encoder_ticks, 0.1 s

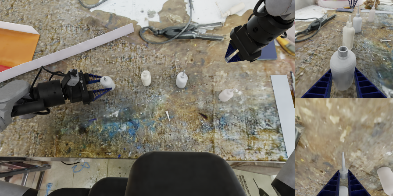R joints -99 -59 74 -51 -112 93 -11, 484 -245 76, 1 18 -98, -88 -46 -9, 16. L joints -66 98 -86 -99 12 -50 29, 392 201 70, 31 -90 -30, -95 -33 1, 39. Camera 150 4 725, 27 7 -96, 2 -100 -7
925,1375,2890,1471,776,3104,1927,16,1301,3160,1066,927,2181,1482,2380,39

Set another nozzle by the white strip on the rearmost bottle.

904,1387,2881,1442,787,3079,1916,0,1267,3132,1079,924,2178,1546,2338,0
